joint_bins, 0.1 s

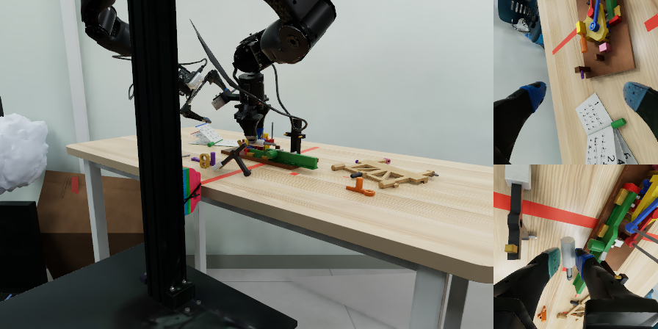R joints 39 24 -77 89 17 38 -63, 261 -32 79, 22 10 -97, 93 28 24, 16. L joints -41 -51 66 56 25 -12 -44, 364 184 134, 44 -68 -58, -66 20 -73, 93. Camera -400 -547 230, 75 61 -25, 63 -77 0

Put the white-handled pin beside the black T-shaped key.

127 117 127 116 124 123 129 0 128 128 128 128 128 128 128 253
